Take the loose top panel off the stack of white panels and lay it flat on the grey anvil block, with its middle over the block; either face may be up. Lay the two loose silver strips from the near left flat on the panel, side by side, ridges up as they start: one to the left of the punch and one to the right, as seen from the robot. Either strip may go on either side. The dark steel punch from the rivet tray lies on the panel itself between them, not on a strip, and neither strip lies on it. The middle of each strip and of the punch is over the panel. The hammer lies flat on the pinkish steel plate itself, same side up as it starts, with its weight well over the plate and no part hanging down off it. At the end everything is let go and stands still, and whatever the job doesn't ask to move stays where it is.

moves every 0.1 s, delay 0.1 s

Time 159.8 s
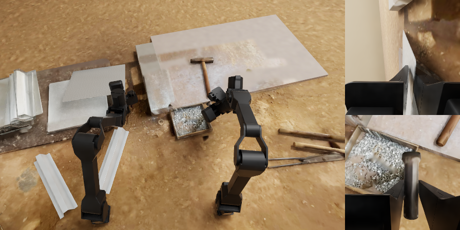C558 R544708387471587540582502557015 L428712423477531592506595469001

L500493501508501502499
L500491501509501503500
L500489501511501504499
L500487501512501504499
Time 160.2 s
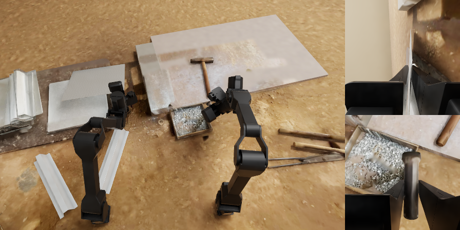C558 R544708387471587540582502557015 L427709424477520595503598480002

L501486501513501504498
L501485501513501505498
L501488501511501504497
L501490501509501504496
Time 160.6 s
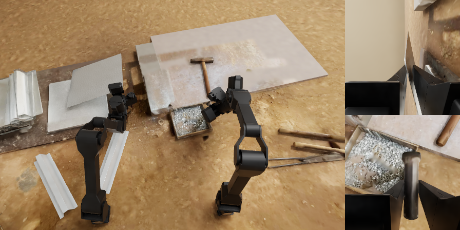C558 R544708387471587540582502557015 L427704424477503597497600496005

L501494500505501502495
L501496500
L501497500
L501497500
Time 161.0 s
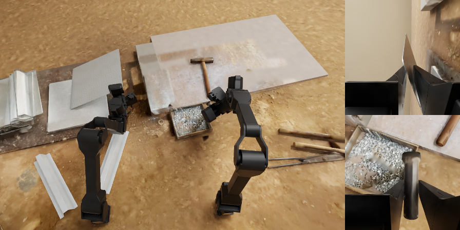C558 R544708387471587540582502557015 L427703424478498598495600501006

L501497500
L501497500
L501498500
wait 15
L500499500500500502495
L501497500500500505494
L502497500499500508495
